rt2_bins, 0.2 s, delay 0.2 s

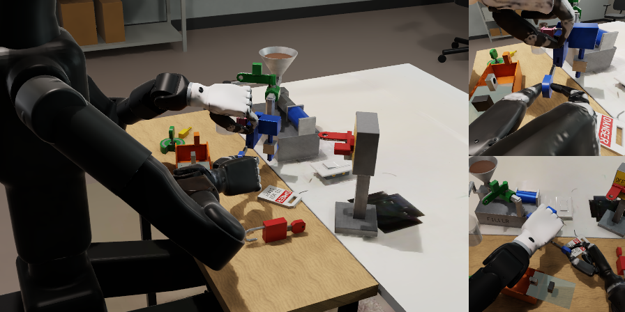R 415 -39 106, 41 88 -23, 90 -43 -4, 10, tips 14 93 167, 13 123 186, 6 91 124, -9 97 116, -31 110 118. L 462 5 136, 53 -14 -84, 63 -61 49, 0, tips -10 105 160, -12 135 166, -3 111 116, 11 112 111, 34 113 109. Camera -107 -1126 768, 37 79 -48, 91 -42 0

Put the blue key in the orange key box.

0 128 127 127 126 128 128 255 128 128 128 128 128 128 128 128 128 128 128 128 128 128 128 119 128 139 129 129 129 255 128 128 128 128 128 128 128 128 128 128 128 128 128 128 128
